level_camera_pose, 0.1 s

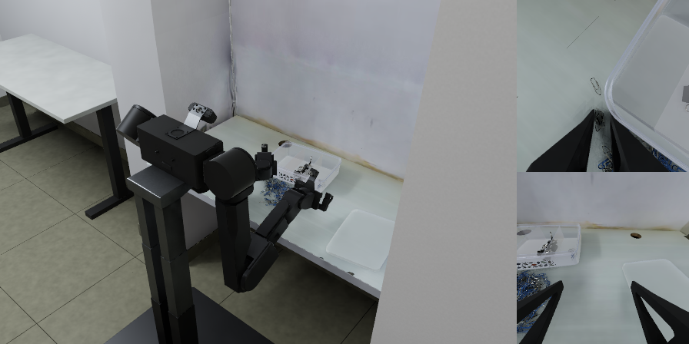R 228 1094 1461, 61 36 71, 76 -1 -65, 99. L 28 1200 1723, 2 85 53, 100 -1 -2, 23. Camera 1214, 0 56 83, 100 0 0
R557774615561536571576499435099 L507800681502585553600499498023

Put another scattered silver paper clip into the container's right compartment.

L507800681502585553600499498022
